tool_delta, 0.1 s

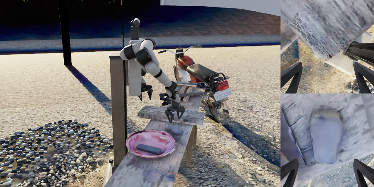R 234 752 1549, 0 100 0, 76 0 65, 84. L 47 760 1947, 20 90 -38, -88 0 -47, 79. Base. Camera 845, 0 34 94, 100 0 0

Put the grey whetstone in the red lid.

R497500507500500500502 L500500500500500500501 B500500500
